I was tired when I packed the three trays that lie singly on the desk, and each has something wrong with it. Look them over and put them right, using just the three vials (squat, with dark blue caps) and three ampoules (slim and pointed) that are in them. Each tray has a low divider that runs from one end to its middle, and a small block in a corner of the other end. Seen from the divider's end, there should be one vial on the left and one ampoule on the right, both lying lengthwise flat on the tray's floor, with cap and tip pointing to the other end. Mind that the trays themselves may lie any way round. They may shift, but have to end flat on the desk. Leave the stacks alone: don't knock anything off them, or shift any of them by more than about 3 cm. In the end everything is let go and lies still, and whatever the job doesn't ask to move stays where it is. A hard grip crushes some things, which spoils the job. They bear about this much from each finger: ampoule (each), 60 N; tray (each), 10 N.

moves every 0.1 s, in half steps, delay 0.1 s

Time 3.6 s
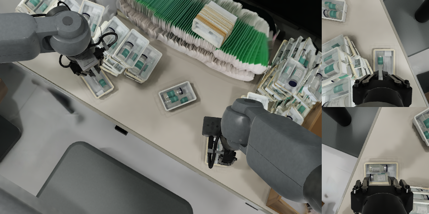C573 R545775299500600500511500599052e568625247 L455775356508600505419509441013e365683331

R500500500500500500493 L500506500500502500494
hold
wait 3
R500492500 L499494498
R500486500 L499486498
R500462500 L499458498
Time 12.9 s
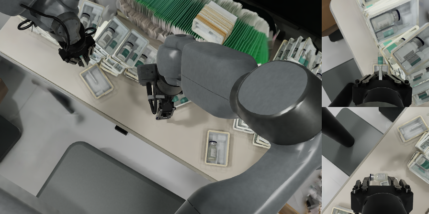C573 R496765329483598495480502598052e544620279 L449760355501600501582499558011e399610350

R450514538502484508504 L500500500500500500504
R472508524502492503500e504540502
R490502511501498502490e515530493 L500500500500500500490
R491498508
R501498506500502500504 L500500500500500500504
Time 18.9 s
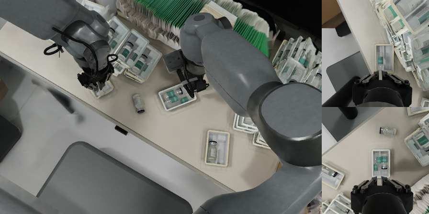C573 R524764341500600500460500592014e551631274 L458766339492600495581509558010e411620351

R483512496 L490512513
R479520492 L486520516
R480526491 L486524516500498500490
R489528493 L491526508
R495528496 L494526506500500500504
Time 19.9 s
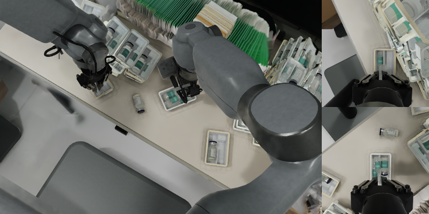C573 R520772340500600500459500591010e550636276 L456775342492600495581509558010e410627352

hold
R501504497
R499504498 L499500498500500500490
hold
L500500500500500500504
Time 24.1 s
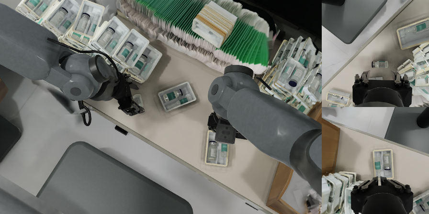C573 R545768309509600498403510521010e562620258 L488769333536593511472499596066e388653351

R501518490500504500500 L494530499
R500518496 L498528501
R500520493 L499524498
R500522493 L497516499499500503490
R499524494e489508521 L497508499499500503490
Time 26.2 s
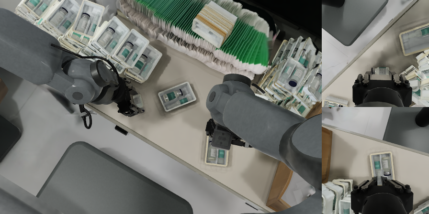C573 R545775308510599497403510522013e559622262 L487774333535593510472500596052e389656350

R501486502 L500488500
R501462502 L500458500
R501440502 L507430503
R496440512503506501500e493448493 L506422510502498499490
R490450518503514501500e488456503 L498430515498494501490
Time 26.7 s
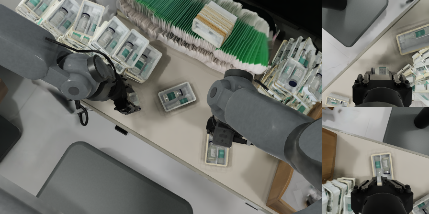C573 R545767308509600496403510524013e559617262 L485765333532594510471500596052e386651351

R466472537502530499500 L468456536493486511504
R447488556502546499500 L448474557489478521500
R422496571501556502500 L432486577488470526490e494450506
R415500576501562502500 L426488586489468528490e501444506
R408504580501564502500 L430492581495472526504
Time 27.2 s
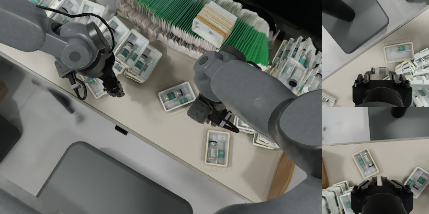C573 R532763320507600494424509564013e553617270 L469761344511599501452504587052e382642352

R406510576498564501500 L442494566497476523500
R417518563498554501500 L467496542499486514490
R428524554500544500500e471564537 L489494528501494506490e529458506
R453520531500528500500e487554517 L502494511501498502504e535452504
R466514516499514503500 L504492514
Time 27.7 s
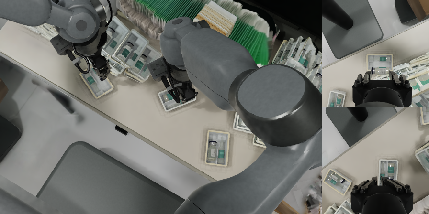C573 R516767334504600491459510591013e545627280 L460760353499600499441500581052e385635353

R487506506 L505496509502500499490
R493502504 L507496503e510488501
R497500502 L507496503502502499504e510488501
R497498502 L508496505
L506498501502502499490
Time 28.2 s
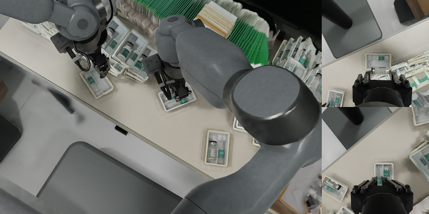C573 R514768334504599490461510592013e544630281 L460760354498600500441499581052e387631353

L504498500
L503498501502500499504
hold
L500500500500500500490
hold
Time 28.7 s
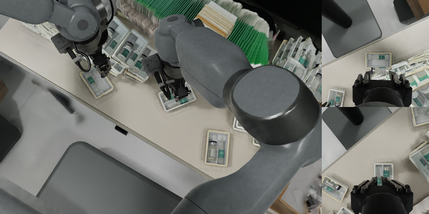C573 R514768334503599490461510592013e544630281 L460760354499600500442499581052e387631353

L500500500500500500504
hold
L500500500500500500490
hold
R495502496497500499500 L500500500500500500504
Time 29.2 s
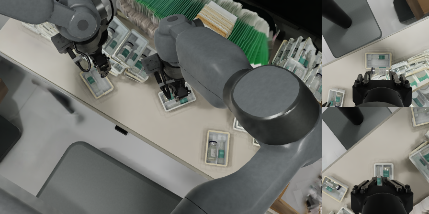C573 R514767334503599490461510592013e544630281 L460760354499600500442499581052e388631353

R490506492493500497500
R485510491491500496500 L500500500500500500490
R481514488491500496500e486532511
R488518491493500497500e495538503 L500500500500500500504
R490522495
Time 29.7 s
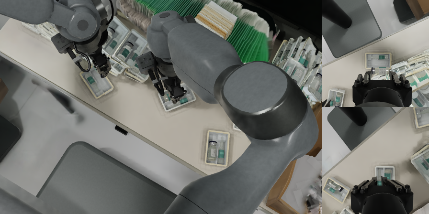C573 R511769332506599484462517591013e541634283 L460760354499600500442499581052e388631353

R497522495 L500500500500500500490
R499520498
R501522497e502532496 L500500500500500500504
R501524497e505538492
R499524494
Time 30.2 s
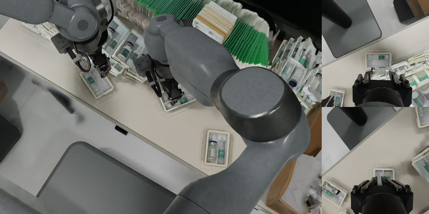C573 R511773332507599484461517591013e541639283 L460760354499600500442499581052e388631353

R502520496 L500500500500500500490
R503512498497500499494
R502506499500500500494 L500500500500500500504
R499504498500500500495e506518491
R500504496e506516491 L500500500500500500490
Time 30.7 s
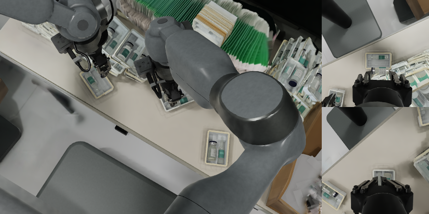C573 R511775333507598484462518591010e541642283 L460760354499600500442499581052e388631353

R499506494
R502504496 L500500500500500500504
R502504496500500500504
R503504498 L500500500500500500490
R503504498
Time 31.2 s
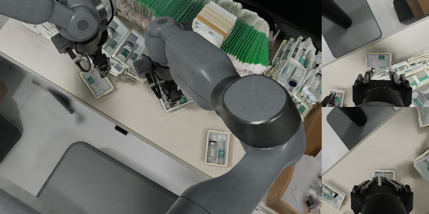C573 R511775332506598483462518591010e542643282 L460760354499600500442499581052e388631353

R502502496 L500500500500500500504
R502502496
R503504498 L500500500500500500490
R503502498
R502502496 L500500500500500500504
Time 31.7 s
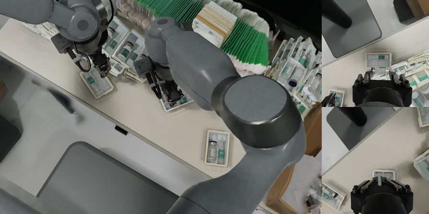C573 R511775332506598484462517591010e542643282 L460760354499600500442499581052e388631353

R501502497
hold
L500500500500500500490
R501496497
R501488497 L500500500500500500504
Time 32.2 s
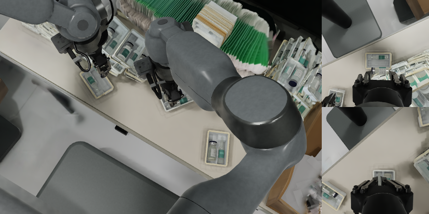C573 R511775332506598484462517591010e543643281 L460760354499600500442499581052e388630353

R499462498 L500504500e522478501
R499438503 L500508500500500500490e529474501
R497434511506508501500 L495518503
R497444514508518502500e529478475 L492528502500500500504
R493466516518544506500e545502456 L494526499
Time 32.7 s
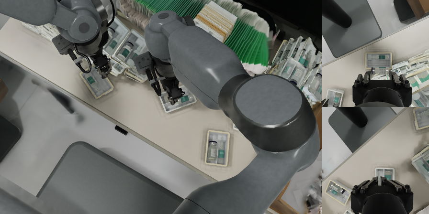C573 R511765332505599485468516593010e547640277 L460763354500600500442499582052e392627353

R493482519525568510500 L496518500498498501490e528488499
R493494511525586518500 L500508500e532476499
R496494512523594521500 L497500507503500501504
R499492510517598525500e537470454 L496500505
R502492511512598528500e519424481 L497502499501500502490
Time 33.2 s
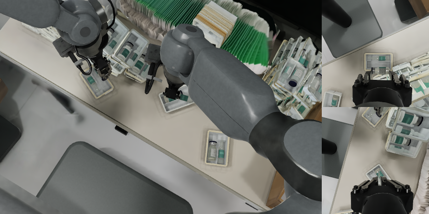C573 R508764336488599507537498593010e559643264 L460765353500600500441500581052e396626353

R522488517507610524490e510412494 Le522482498
R538486519503624524491e521452473 L498500501500500500504e526478496
R542492512495632526504e525492461 L498498504
R543496504486636527500e527514455 L498500501500500500490
R538502498481634526500e518522468
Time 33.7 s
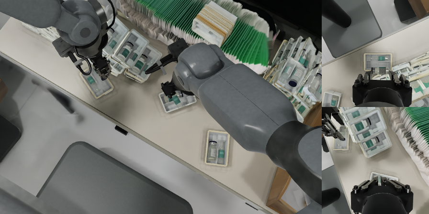C573 R510762340481596522591509541010e562637260 L460765354499600500441499581052e399623353

R528508492475630525490e510522482 L501500497500500500504e524480497
R523512488470626521490 Le527478495
R520514487470622516504 L499498503500502500490
R512514485470614509500
R502514487474598504490 L498500501500500500504
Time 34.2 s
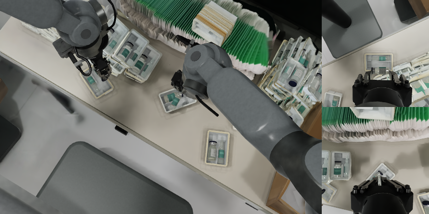C573 R516765337490598516578518440011e563645257 L460765353499600500442500581052e401621353

R494508494482578502490e487590490 Le521484496
R489508493487566501504e485600483 L502500499500500500490e525484494
R486506497492542502500
R487504501497520502490 L500502500500500500504
R491498505499508503490e493524497
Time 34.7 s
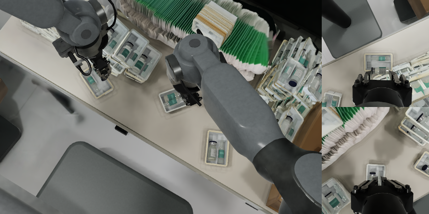C573 R516767335498600508540508409011e560659255 L460765354499600500442499581052e403620352

R494496506e496520493 L500500500500500500490
R495496508
R499496506502500499504 L501500502500500500504
R499496506502500499490
R498496504 L500500500500500500490
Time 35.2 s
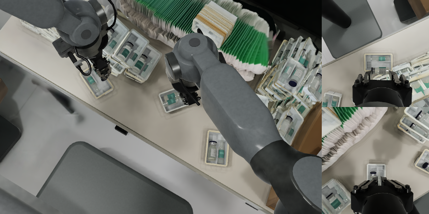C573 R516767336497600508539509408011e560661255 L460765354499600500442499581052e404620352

R498496504
R498496504 L500500500500500500504
R499498503500500500504
L500500500500500500490
R499498503500500500490
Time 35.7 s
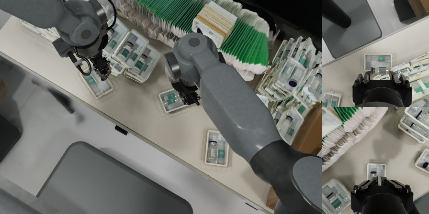C573 R516767336497600508539509408011e560661255 L460765354499600500442499581052e404620352

L500500500500500500504
hold
L500500500500500500490
hold
R504502500 L499500498506500491504
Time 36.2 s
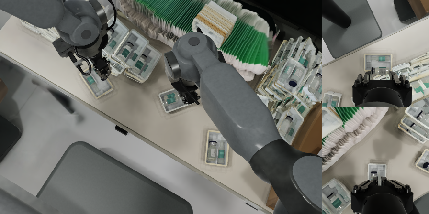C573 R516767336497600508539509408011e560662255 L460765354499600500442499581052e402620352

R510506501 L498500497513500483500
R514508501500502500491e498532482 L487502490518500475490
R518512498500504500504e495542477 L486504485522500468490
R509520495 L481510481518500472504
R507522493498502501490 L482516478512500478500
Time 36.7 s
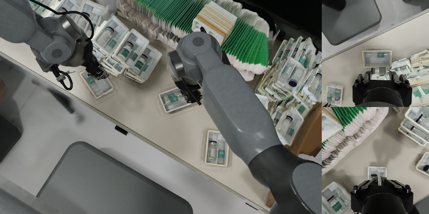C573 R518768337497600508538509408011e559666253 L459765354523596517442499581052e393622353

R505520497e492534486 L491518489508500486490
R502520499e488540484 L490522492503500493490
R492526495501502502504 L496520498503500498504
R494526494500500500490 L496520500
R500522496 L498520501500500500490e496522500
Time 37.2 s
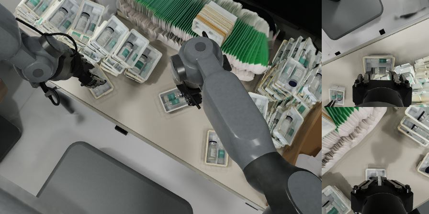C573 R519773337497600509537509408011e557672251 L458770352529593522442500581052e389627353

R499518498e489526493 L499520503e496522500
R498512497e489528490 L499516503500500500504
R494510494 L501510502
R498506497499500503504 L503506501500500500490
R499504498500500500490 L503504501
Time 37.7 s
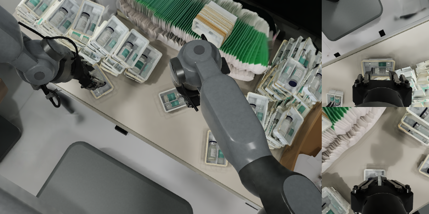C573 R519775336497600508538509408011e555676250 L457773352529593521442499581052e389630353

L504500500500500500504
hold
L503500501500500500490
hold
L500500500500500500504
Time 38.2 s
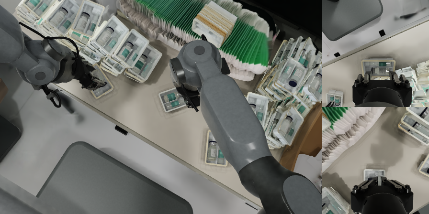C573 R519775336497600509537509408011e555676250 L458773352529593521442500581052e389630353

hold
L500500500500500500490
R500500500500500500514 L500500500500500500514
R500498500500500500505 L500500500500500500507
L500498500
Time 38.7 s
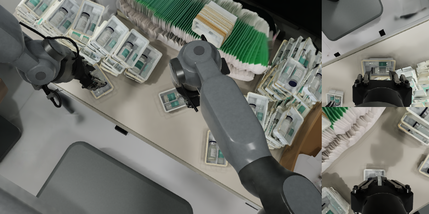C573 R519775336497600509537509408017e555676250 L458773352529593521442500581060e389630353

hold
R502492499 L500492500
R502486499e499508494 L500486500
R503458501e505498492 L500458500
R501434502 L500434500
